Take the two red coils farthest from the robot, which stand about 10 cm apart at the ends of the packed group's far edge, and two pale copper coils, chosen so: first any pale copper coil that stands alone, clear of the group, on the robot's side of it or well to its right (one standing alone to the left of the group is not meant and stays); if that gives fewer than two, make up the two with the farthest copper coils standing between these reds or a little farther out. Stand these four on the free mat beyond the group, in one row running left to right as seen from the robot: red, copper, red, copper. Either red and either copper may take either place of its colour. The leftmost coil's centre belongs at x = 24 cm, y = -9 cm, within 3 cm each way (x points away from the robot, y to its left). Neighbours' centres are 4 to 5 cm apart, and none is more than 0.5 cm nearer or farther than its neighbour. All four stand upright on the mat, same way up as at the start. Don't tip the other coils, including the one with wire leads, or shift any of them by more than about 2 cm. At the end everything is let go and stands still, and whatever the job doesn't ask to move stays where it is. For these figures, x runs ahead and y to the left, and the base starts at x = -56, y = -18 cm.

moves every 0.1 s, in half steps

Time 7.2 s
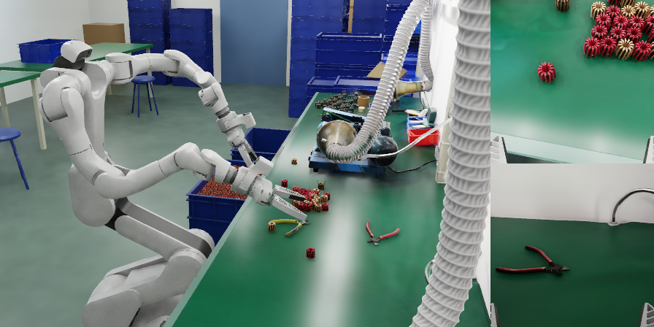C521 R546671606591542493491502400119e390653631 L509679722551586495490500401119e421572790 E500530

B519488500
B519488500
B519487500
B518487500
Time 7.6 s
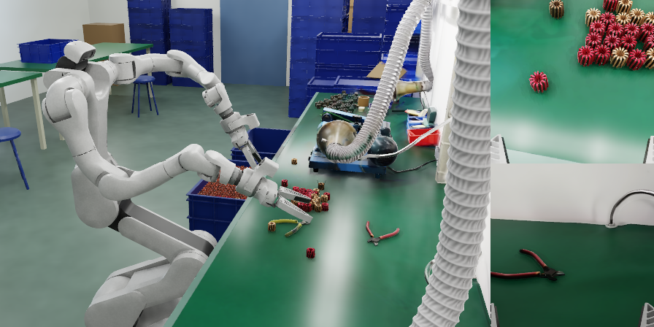C521 R550671603591542493491502400119e394653628 L513679718551586495490500401119e425572787 E500530

B518487500
B518487500
B519487500
B519488500
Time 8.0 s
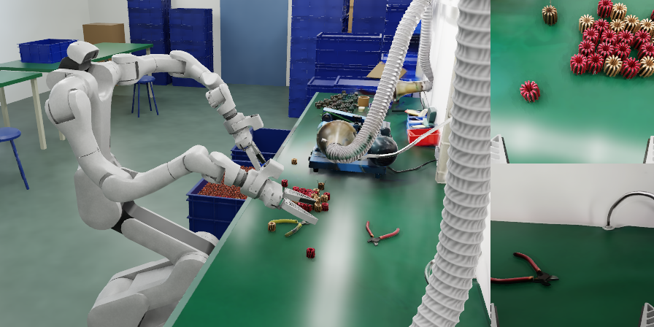C521 R553671600591542493491502400119e397653625 L516679715551586495490500401119e429572784 E500530

B519488501
B519488501
B518487500
B518487500
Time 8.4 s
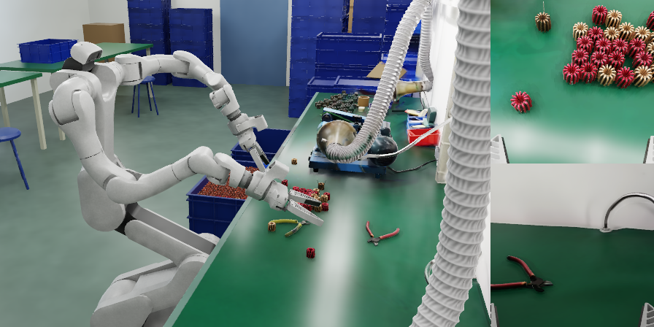C521 R557671597591542493491502400119e401653622 L520679712551586495490500401119e432572781 E500530

B518487500
B519487500
B519487500
B519488500
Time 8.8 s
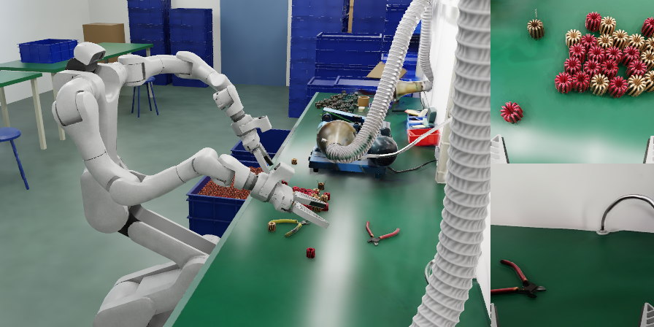C521 R561671593591542493491502400119e406653618 L524679708551586495490500401119e437572777 E500530

B519488500
B519488500
B518487500
B518487500
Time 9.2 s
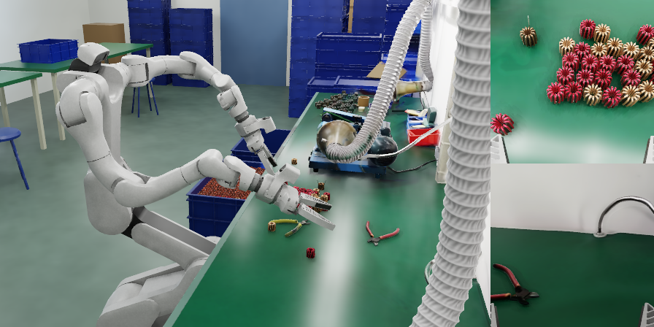C521 R565671590591542493491502400119e409653615 L528679705551586495490500401119e440572774 E500530

B518487500
B518487500
B519487500
B519488500
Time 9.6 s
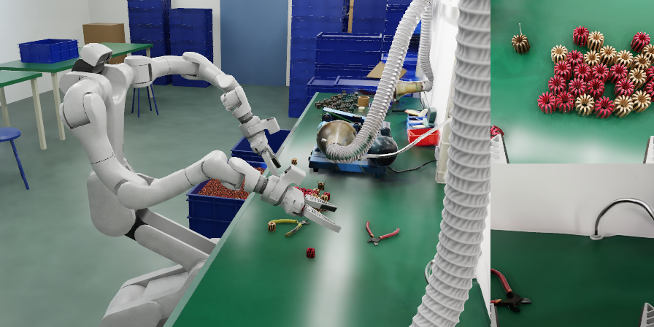C521 R569671586591542493491502400119e413653612 L532679702551586495490500401119e444572771 E500530

B519488500
B519488500
B519487500
B518487500
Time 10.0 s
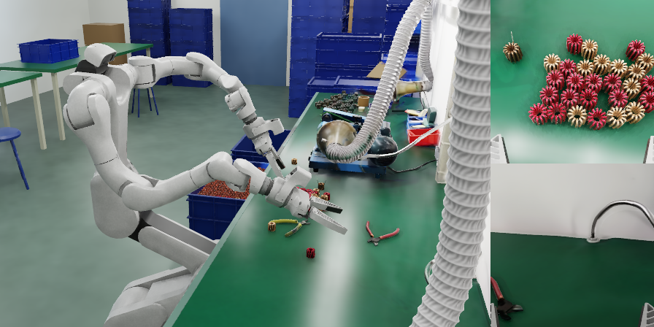C521 R573671583591542493491502400119e417653608 L536679699551586495490500401119e448572768 E500530

B518487500
B518487500
B518488500
B519488500
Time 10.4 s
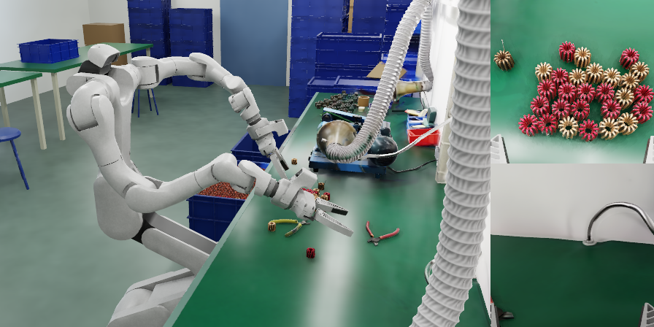C521 R576671580591542493491502400119e421653605 L539679696551586495490500401119e452572764 E500530

B519488500
B519487500
B519487500
B519487500
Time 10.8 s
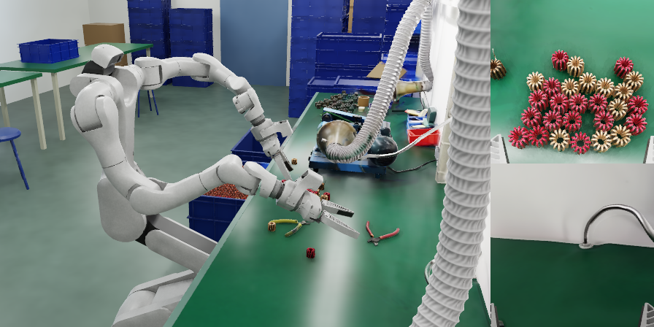C521 R580671577591542493491502400119e424653602 L543679692551586495490500401119e455572761 E500530

B518487500
B518487500
B518488500
B518488500
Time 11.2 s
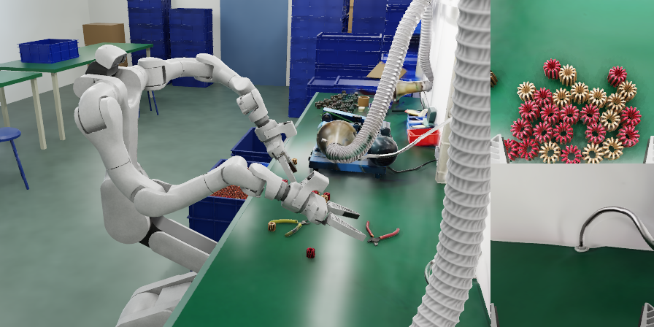C521 R584671573591542493491502400119e428653599 L547679689551586495490500401119e459572758 E500530

B519488500
B519487500
B519487500
B519487500
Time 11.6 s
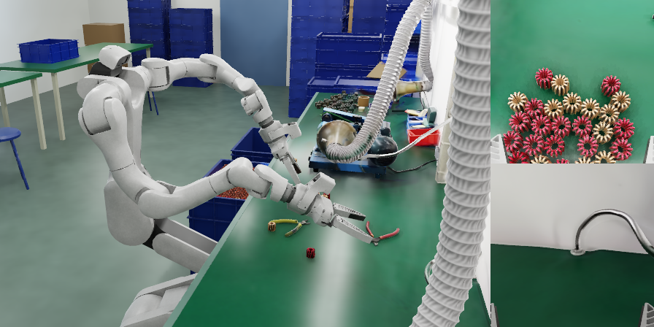C521 R588671570591542493491502400119e432653595 L551679686551586495490500401119e463572755 E500530

B519487500
B518488500
B514490500
B510493500
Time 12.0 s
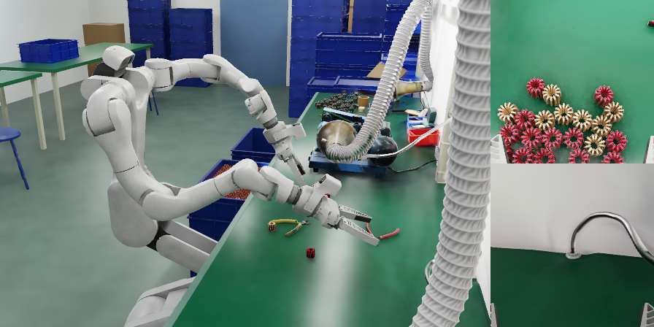C521 R591671567591542493491502400119e435653593 L554679683551586495490500401119e466572752 E500530

B506496500
hold
hold
hold
hold
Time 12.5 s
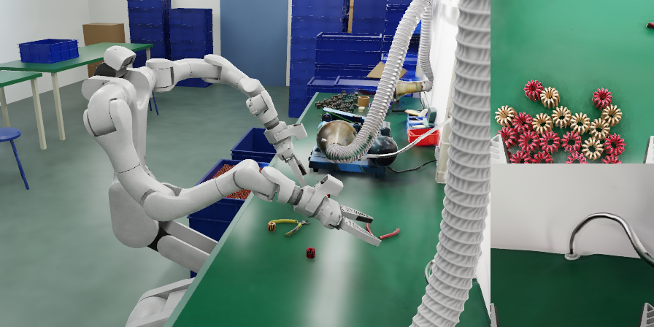C521 R592671567591542493491502400119e436653592 L555679682551586495490500401119e468573751 E500530

L511506507500496500460
L524512513498492500460
L539522522498484502460
L547530527500480502460e531496468
